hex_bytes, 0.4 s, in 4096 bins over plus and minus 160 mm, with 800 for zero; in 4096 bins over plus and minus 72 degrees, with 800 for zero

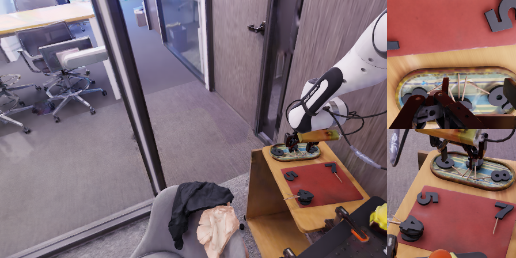R 389 764 720, -1 100 2, -100 -1 1, 71. Camera 839, -6 64 77, 100 10 0

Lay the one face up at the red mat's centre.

5E071092D7FB8056C6326
